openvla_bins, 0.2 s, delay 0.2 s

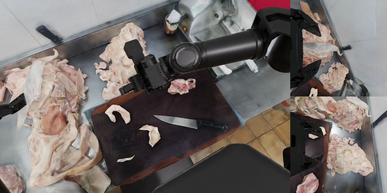R -55 -38 724, -32 11 94, 84 -41 34, 66. L -483 -23 640, 9 -54 84, 99 13 -3, 95. Camera 807, 0 -35 -94

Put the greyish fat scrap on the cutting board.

144 100 144 142 129 131 177 128 128 128 128 128 128 255
